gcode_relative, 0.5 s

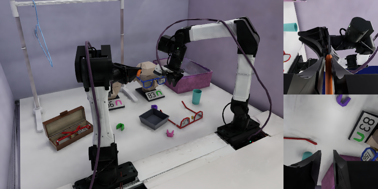R 290 -133 154, 6 24 -97, 93 35 15, 19. L 321 42 247, 35 -94 4, 0 5 100, 12. Camera -466 417 610, 78 -39 -49, -45 -89 1

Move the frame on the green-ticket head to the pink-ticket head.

T1 G91 G1 X56.8 Y-33.1 Z-1.3 A11.1 B4.7 C-5.4 S18.8
T2 G91 G1 X0.0 Y0.0 Z0.0 A0.0 B0.0 C0.0 S0.0
